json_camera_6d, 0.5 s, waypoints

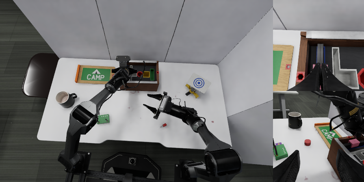R 58 50 800, -89 -31 33, 40 -88 24, 49. L -69 -140 963, 1 -32 95, 100 1 -1, 0. Camera 996, 0 -38 -93
{"right": {"position": [0.058, 0.050, 0.800], "rotation": [-0.219, -0.351, -0.910, 0.402, -0.883, 0.243], "gripper": 0.049}, "left": {"position": [-0.069, -0.140, 0.963], "rotation": [0.006, -0.946, -0.323, 1.000, 0.010, -0.008], "gripper": 0.000}}

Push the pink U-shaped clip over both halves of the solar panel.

{"right": {"position": [0.058, 0.050, 0.800], "rotation": [-0.219, -0.351, -0.910, 0.402, -0.883, 0.243], "gripper": 0.051}, "left": {"position": [-0.070, -0.133, 0.971], "rotation": [0.024, -0.978, -0.209, 1.000, 0.026, -0.008], "gripper": 0.000}}
